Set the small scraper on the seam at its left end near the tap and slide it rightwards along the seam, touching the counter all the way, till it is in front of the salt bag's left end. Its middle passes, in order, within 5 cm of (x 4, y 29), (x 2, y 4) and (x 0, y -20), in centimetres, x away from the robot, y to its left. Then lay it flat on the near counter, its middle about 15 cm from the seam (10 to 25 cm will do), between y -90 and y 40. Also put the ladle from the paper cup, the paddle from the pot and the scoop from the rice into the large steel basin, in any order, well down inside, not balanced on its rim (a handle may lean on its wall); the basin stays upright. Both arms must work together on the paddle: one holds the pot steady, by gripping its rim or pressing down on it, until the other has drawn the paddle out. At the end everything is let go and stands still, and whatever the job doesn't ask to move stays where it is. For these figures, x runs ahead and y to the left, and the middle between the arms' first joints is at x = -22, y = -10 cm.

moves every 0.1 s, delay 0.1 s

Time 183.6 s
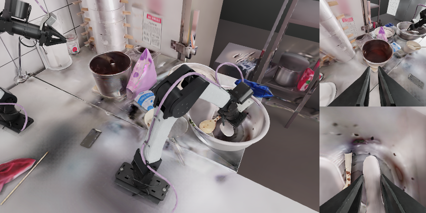C545 R587680407545582537562501422036 L399617468581548533538499407015

R511491512507498490490
R512485512507499490490
R513482513507499489490
R511485512506499490490
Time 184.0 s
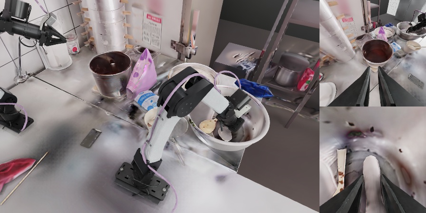C545 R587686408545581537562501422036 L399617468581548533538499407015

R509488511506499491490
R509487510505499492490
R508486510505499492490
R506489509504499493490
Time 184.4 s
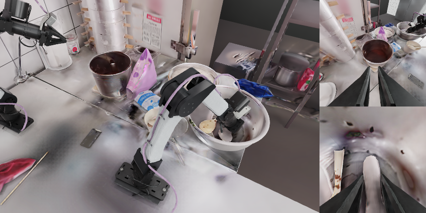C545 R588688408547579539562501422035 L399617468581548533538499407015

R505491508504499494490
R503491507503499495490
R502491506503499496490
R500490505502499497490
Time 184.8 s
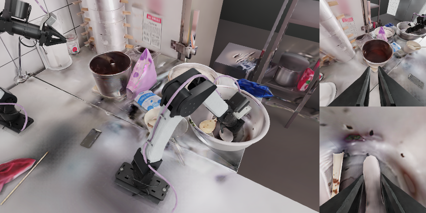C545 R589688409549577540562501422035 L399617468581548533538499407015

R500490504502499497490
R499490504502499497490
R499490504502499497524
R499490504502499498524
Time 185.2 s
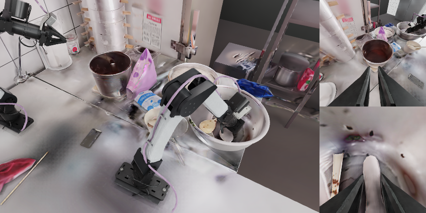C545 R589689409549577540562501422047 L399617468581548533538499407015

R499490504501499498521
R502487505502499497500
R504486504502499497500
R504486503502500497500
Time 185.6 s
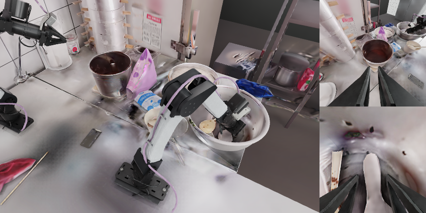C545 R589689409549578540563501422058 L399617468581548533538499407015

R504487503502500497500
R504490503502500497500
R503494502
R502498502
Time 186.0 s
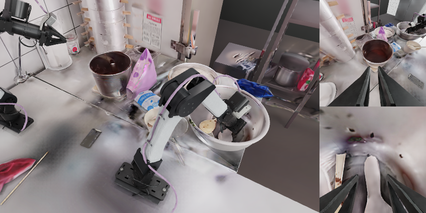C545 R589687409550576541563501422058 L399617468581548533538499407015

R502498502
R502498502
R502498502
R502498501
R502499501
hold
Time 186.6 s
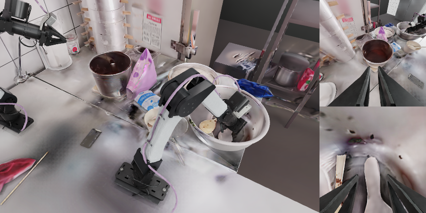C545 R590686409551575542563501422058 L399617468581548533538499407015

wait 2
R500491500
R500481500
R500462500
R500447500
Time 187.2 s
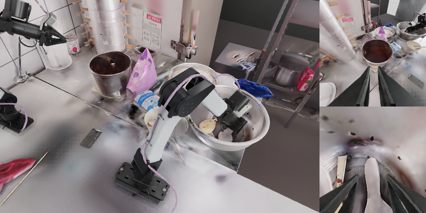C545 R590682410551575542563500422058 L399617468581548533538499407015

R493438500497495503500
R485439498493491506500
R473446496488485511500
R463453493484481514500
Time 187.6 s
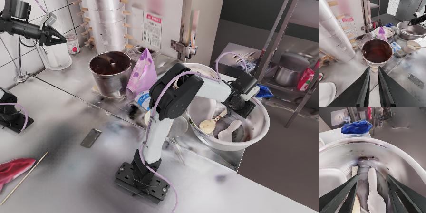C545 R592657412552572545567498426058 L399617468581548533538499407015

R450468487482478516500
R439479481481477517500
R432497476482479517500
R432505476484481515500
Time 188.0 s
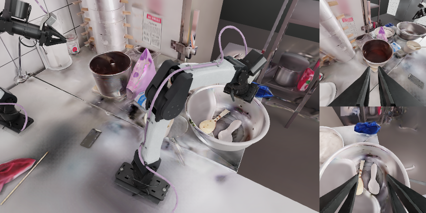C545 R582643410538581544580495440058 L399617468581548533538499407015

R436509476487483513500
R438512476488484512500
R439515476488484512500
R440515477488485512500
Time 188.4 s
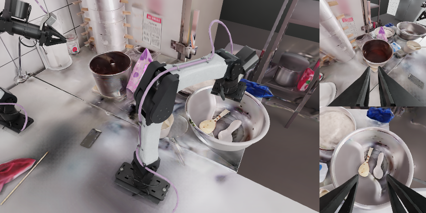C545 R566641404526587541588495453058 L399617468581548533538499407015

R454514482491488510500
R454513481491488510500
R452513480491488510500
R445514477490486511500
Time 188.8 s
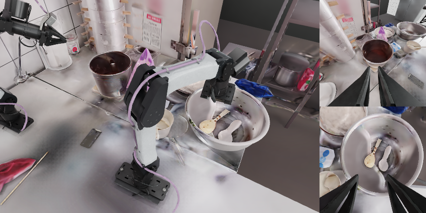C545 R555642400519591538593496463058 L399617468581548533538499407015

R454511481491489510500
R454511480491489510500
R452512479490489510500
R445514476489487511500
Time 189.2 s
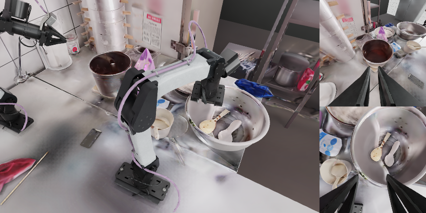C545 R542642395511593534597498475058 L399617468581548533538499407015

R455511479490490510500
R456510477490490510500
R453512476489489510500
R446513473488487511500
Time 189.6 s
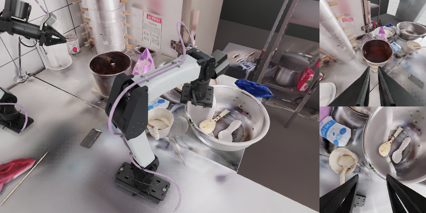C545 R533642392505595531599500483058 L399617468581548533538499407015

R456510476489490510500
R457510474488490509500
R454511473487490510500
R449512471487488510500
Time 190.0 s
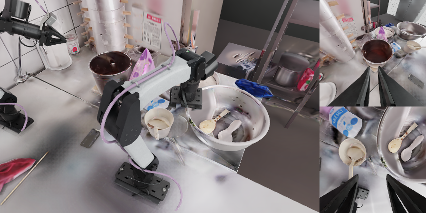C545 R520643388498596527600503496058 L399617468581548533538499407015

R458510473488491509500
R463509474488493508500
R468510476488494508500
R469510476488494508500
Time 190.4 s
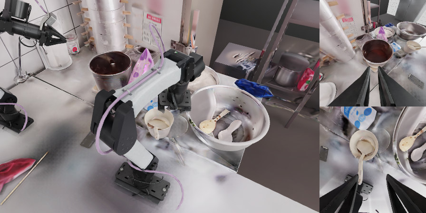C545 R512643385494597523600505504058 L399617468581548533538499407015

R472509476488496508500
R476508478489497507500
R479508480489498507500
R481509481489498506500
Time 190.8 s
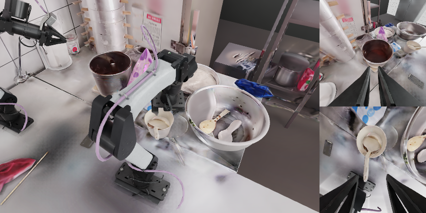C545 R506643383491597520599508509058 L399617468581548533538499407015

R481509481489498506500
R482508481489498506500
R482507480490499506500
R485507482490500505500
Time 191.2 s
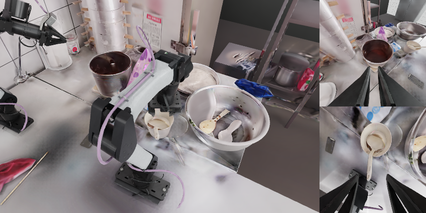C545 R503643382489598518599509512058 L399617468581548533538499407015

R488508483490500505500
R490508484491501505500
R492508484491501505500
R492508485491501505500
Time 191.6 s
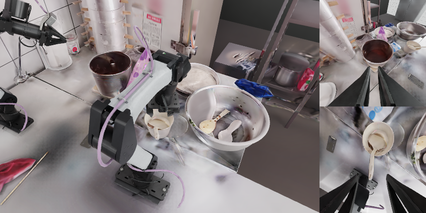C545 R502643381488598517599510512058 L399617468581548533538499407015

R492507485491501504500
R493506487492501504500
R495504491494500503500
R497502495496500502500
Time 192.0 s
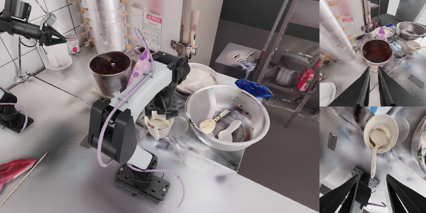C545 R500645378485598512599513511058 L399617468581548533538499407015

R499502498
hold
hold
hold
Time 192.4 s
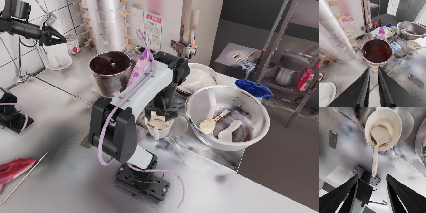C545 R500646377484598509598515510058 L399617468581548533538499407015

hold
R499512499498499499500
R498524498496499499500
R499533498494500499500
R502531502496501497500
R505521506499501496500
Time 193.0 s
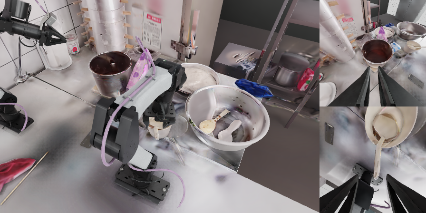C545 R498654374482598500598517510058 L399617468581548533538499407015

R505518507501501497500
R506516508503501497500
R504516506503501498500
R504511506503500498500
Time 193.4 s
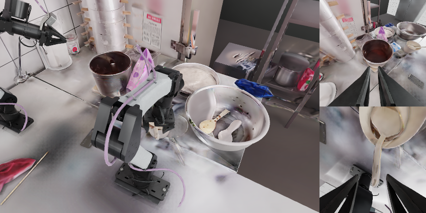C545 R498661374483599498598517510058 L399617468581548533538499407015

R504508507504500498500
R504507507504500498500
R504508506503500498500
R503508506503500498500
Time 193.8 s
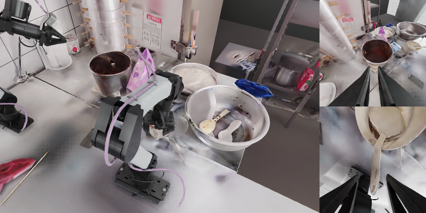C545 R498663375484599499598516510058 L399617468581548533538499407015

R503508506503500498500
R503508505503500498500
R503505505503500498500
R503502505503500498500
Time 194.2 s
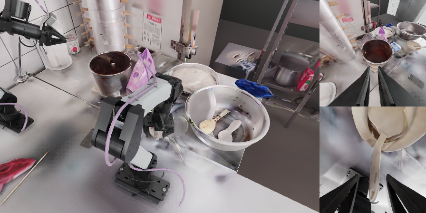C545 R498666375484599499598516510058 L399617468581548533538499407015

R503499506503500498500
R503499505503500499500
R503499504503501499500
R503499504
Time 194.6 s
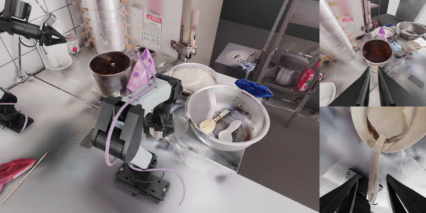C545 R499666376485599500598515510058 L399617468581548533538499407015

R502499503
R501499502
hold
hold
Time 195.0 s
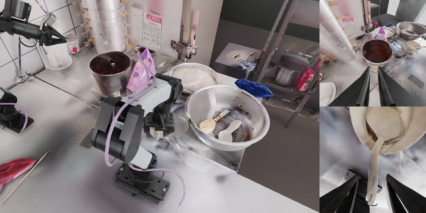C545 R499666376486599501598514510058 L399617468581548533538499407015

hold
hold
R500500500500500500460
R500499500500500500460
R500499500500500500460
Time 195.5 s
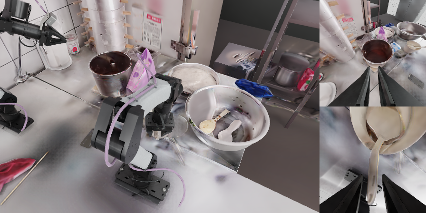C545 R499666376486599501599514510020 L399617468581548533538499407015

R499500500500500500479
R498500500500499501481
R498500500500499501482
R498500499500499501482
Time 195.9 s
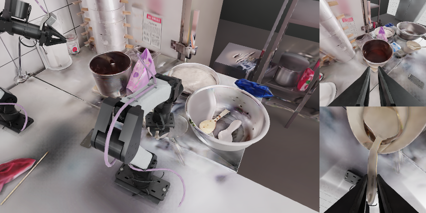C545 R500666376487599502599513509019 L399617468581548533538499407015

R498500500
hold
hold
hold
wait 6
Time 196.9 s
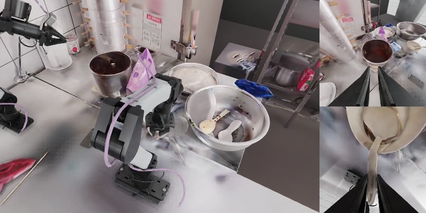C545 R499666376486599502599514510019 L399617468581548533538499407015

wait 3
R500493499
R500486499
R500474500503501501490
R501466501508502501490
R501460501512503500490
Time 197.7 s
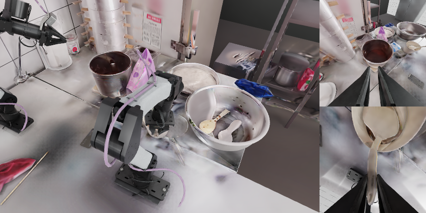C545 R498661377483598504598516511019 L399617468581548533538499407015

R502456499514503499490
R502452500516502498490
R504450500518502497490
R513458505516506496490
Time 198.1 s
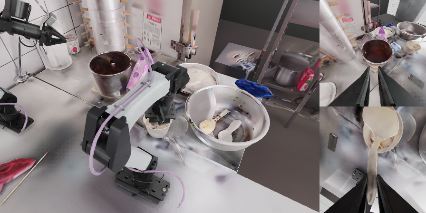C545 R499646377484596522598514510019 L399617468581548533538499407015

R523466509513510495490
R534482515508514495490
R542492519505516495490
R546500522503517495490
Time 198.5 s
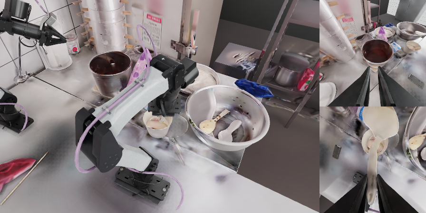C545 R505639379488594533599512500019 L399617468581548533538499407015

R551500525504518493490
R555498526505520490490
R556495525506521489490
R559495525505522488490
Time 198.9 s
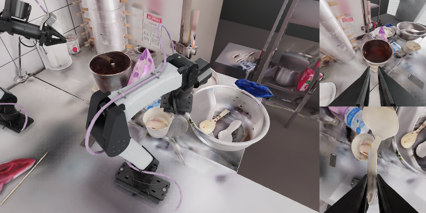C545 R516642385492594534598514485018 L399617468581548533538499407015

R561496524504523488490
R561497523503523488490
R562496523503524488490
R563495523504524488490
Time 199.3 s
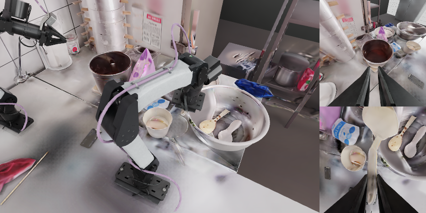C545 R529644391500594535594511469018 L399617468581548533538499407015

R563494522504524488490
R564495521504525487490
R565496521503526487490
R560496519503525487490
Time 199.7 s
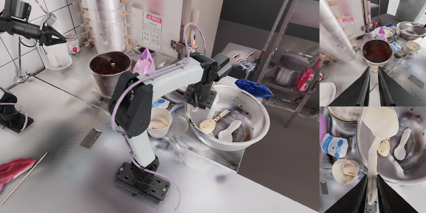C545 R543646398511593534587508451018 L399617468581548533538499407015

R559501517504524488490
R559505516504524488490
R557505515504522488490
R554513513503520488490
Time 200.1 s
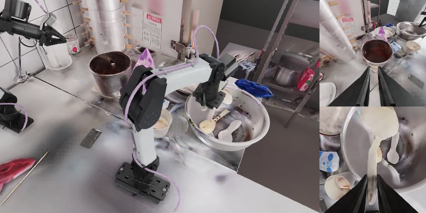C545 R554652402517593531578507437018 L399617468581548533538499407015

R550518511504519487490
R548524509504518487490
R539519505503515489490
R535523503502513490490
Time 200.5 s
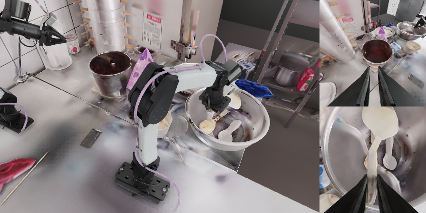C545 R560660404523593530572505430018 L399617468581548533538499407015

R534525503503512489490
R531525502503512489490
R528529502502510490490
R527524503502509490490
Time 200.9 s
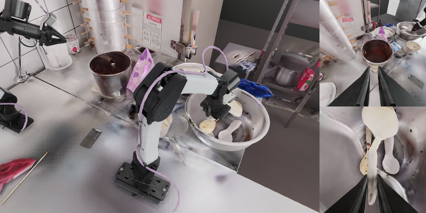C545 R562672404525592530568505427018 L399617468581548533538499407015

R526520503503508490490
R524511503502507490490
R523509502502507490490
R522507502502507490490
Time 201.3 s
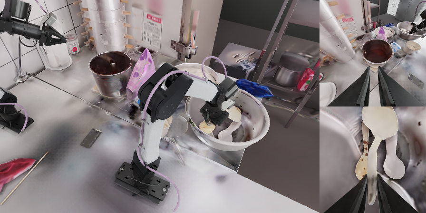C545 R564677404526592530568505427018 L399617468581548533538499407015

R520510501502507491490
R519510500501507492490
R519507500501506492490
R520505500501506492490
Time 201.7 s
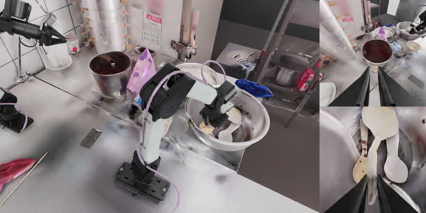C545 R564681405527591530568505426018 L399617468581548533538499407015

R519505500501506492490
R518507499501506492490
R517505499501506493490
R517503498500506493490
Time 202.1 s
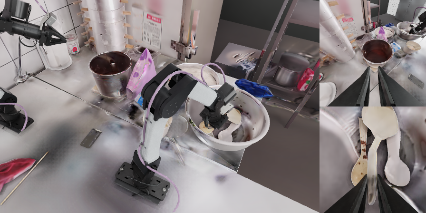C545 R565683405529590532568504426018 L399617468581548533538499407015

R516502497499506494490
R515502496499506494490
R514501496499506494490
R514501496499506494527
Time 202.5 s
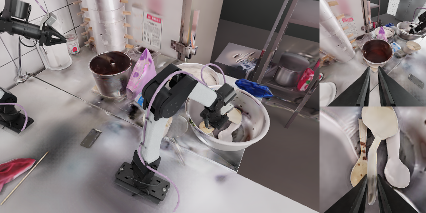C545 R566683405529590532567504426018 L399617468581548533538499407015

R513501497500506495527
R510500498500505496522
R507498499500503498500
R503498500
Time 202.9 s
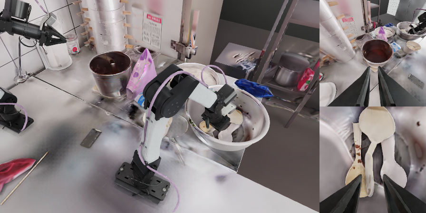C545 R568684405534589529564501423044 L399617468581548533538499407015

hold
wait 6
R500498501
hold
hold
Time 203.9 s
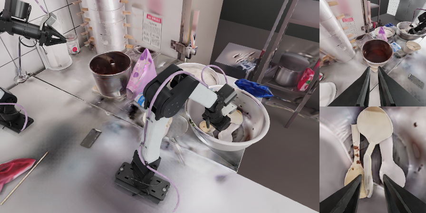C545 R569684404535589529563500423044 L399617468581548533538499407015

hold
hold
R500491500
R500481500
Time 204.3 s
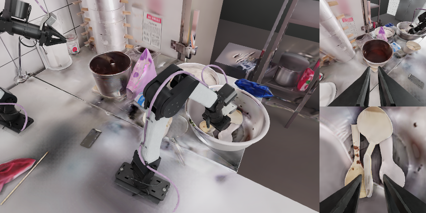C545 R569684404534589529563500423044 L399617468581548533538499407015

R500465500
R500451500
R497435498
R495426496
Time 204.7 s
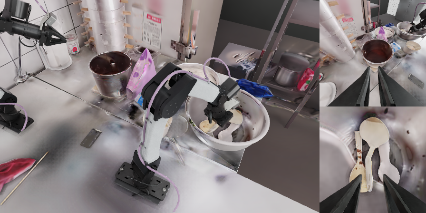C545 R571669406535589529563500423044 L399617468581548533538499407015

R486429491
R477437486
R469442482498500503500
R466442480497500503500
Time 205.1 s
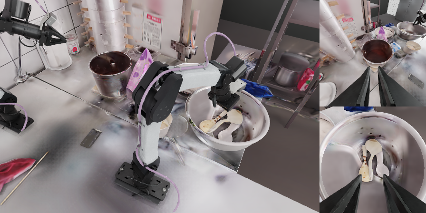C545 R568648404537588530563500423044 L399617468581548533538499407015

R466438481498500503500
R465437482
R471458486498500503500
R476481489498500503500
